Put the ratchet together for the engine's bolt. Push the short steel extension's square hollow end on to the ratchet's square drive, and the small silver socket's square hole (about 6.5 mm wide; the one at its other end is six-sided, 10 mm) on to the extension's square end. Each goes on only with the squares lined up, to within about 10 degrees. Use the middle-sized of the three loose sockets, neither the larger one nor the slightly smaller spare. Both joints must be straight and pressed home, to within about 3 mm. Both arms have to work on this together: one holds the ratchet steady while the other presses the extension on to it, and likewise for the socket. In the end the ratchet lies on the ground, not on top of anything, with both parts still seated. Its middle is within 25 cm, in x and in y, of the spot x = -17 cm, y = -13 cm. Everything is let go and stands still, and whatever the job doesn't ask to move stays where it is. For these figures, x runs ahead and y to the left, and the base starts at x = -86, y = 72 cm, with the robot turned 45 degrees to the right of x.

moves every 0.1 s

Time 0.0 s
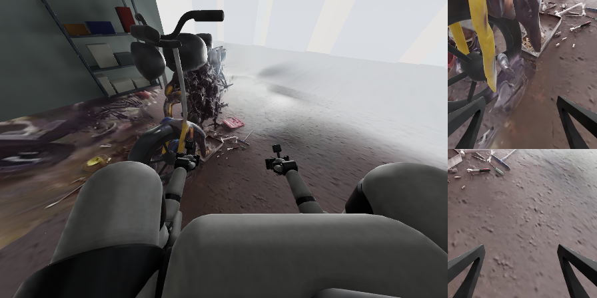C546 R587662376513569571598480501089e576605262 L447658379486566573598521499089e457604262

R494511508501500501471 L503512493498505501460 B500500497
R487523515502500503471 L507526486495509501460
R486524515502500503482 L507529484494510501460
R485520518502500503500 L505532481493509501473
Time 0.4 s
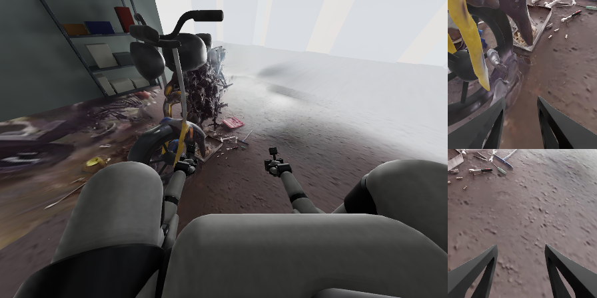C546 R583671380512568572599483500058e572603268 L450665375493570571597522488035e455604261

R485520522503500503500 L506531482494511502489
R486517520503499503500 L506527484495510502500
R483518520503499504500 L505528483495509501500
R486518520503499503500 L506530482494511501500
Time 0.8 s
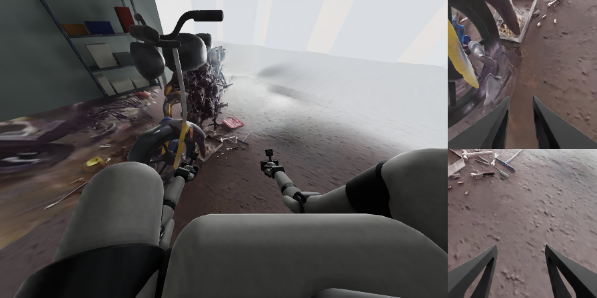C546 R581681385511566574599485498059e566597281 L452675370502575567594522473028e451604259

R482511518502499503500e474488534 L504522487496507501500
R475507520503497504500e480510515 L501518491497505501500
R476514515503497505500 L505524488496507501500
R488518511502499503500 L504521489497506501500
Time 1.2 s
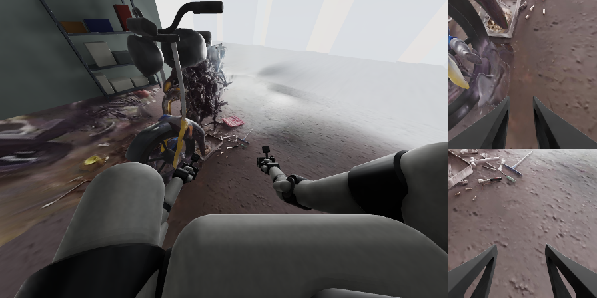C545 R569675398506564577600490500059e555588296 L449672373506577563590523463028e443600264

R492522508501500502500 L504528485495507501500
R494519510 L504520490497505500500
R492519511501500501500 L504521490497505500500
R490524507501500503500 L506525488496508500500
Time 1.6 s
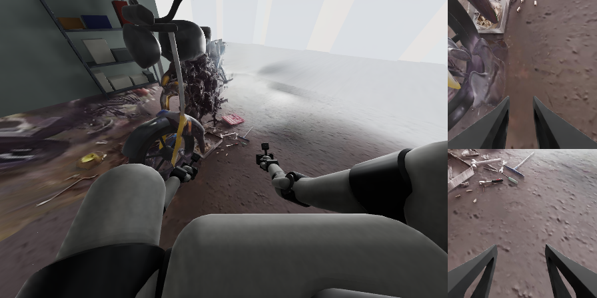C545 R568670401506562578600492499059e554585296 L451667369511580559586523454028e438596261

R492523506 L504524488496506500500
R491527504501499503500 L505528486495507501500
R493521507501500502500 L505519492497505500500
R493521508 L504519491497504500500
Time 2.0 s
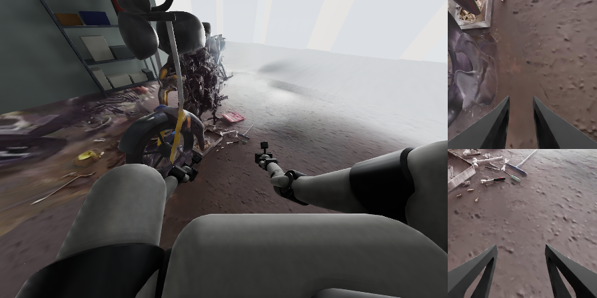C546 R564671401504561579600494499059e552587295 L452668363514583554582521447028e432596258

R492525506502500502500 L506524488496507500500
R495523504 L504522489496506500500
R494529500501500503500 L504528486495507501500
R495523502 L505518492498505500500
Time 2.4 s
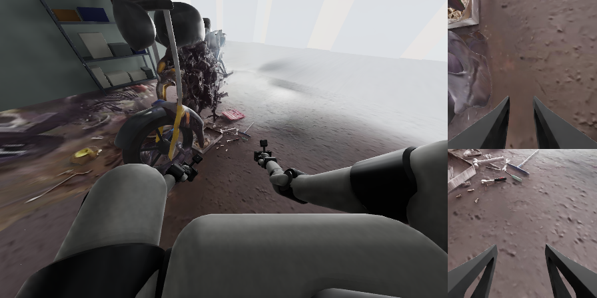C546 R564669402504560580600496499059e552587296 L455666360518585549577519439028e429594258

R494523503 L505518491497505500500
R494529500501500503500 L506524488496508501500
R495523501 L505521490496506501500
R495528499501499503500 L506525488496507501500
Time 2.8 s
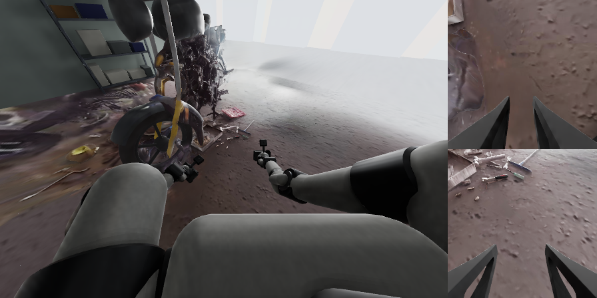C545 R562669407502558581600498500059e552588299 L457665359520588544572517432028e426591260

R495522500501500502500 L505517492498505500500
R496523499 L503518491497505500500
R495529497 L506523488496508500500
R496524499 L505519490497506501500
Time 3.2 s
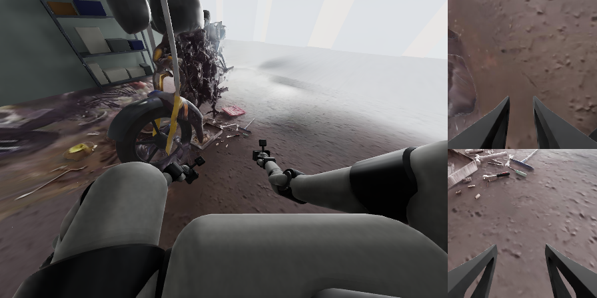C546 R562666398501557582600499500059e553584290 L459661347523590538566514426028e424585252

R496531496 L505524489496507501500
R497523499 L504516493498505500500
R497524499 L502517492497505501500
R496528497 L506523488496508501500
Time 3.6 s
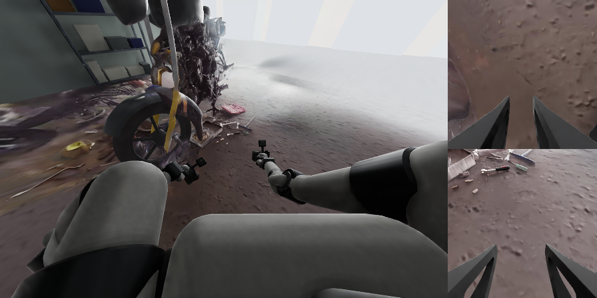C546 R557669402501557582600499500059e548588295 L456662348525591533559512420028e418585257

R496524499 L505519491497506501500
R495529497 L504524489496507501500
R497522500 L504516492498505500500
R497523499 L503517492498505501500
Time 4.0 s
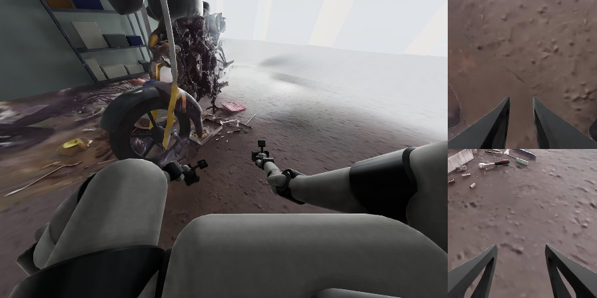C546 R561668402500557582600499501059e555586294 L464659343526593527554510416028e423580256

R496529497 L506523488496508501500
R496524499 L505520490496506500500
R495528499 L505521491497506500500
R496529500 L505521490497507501500
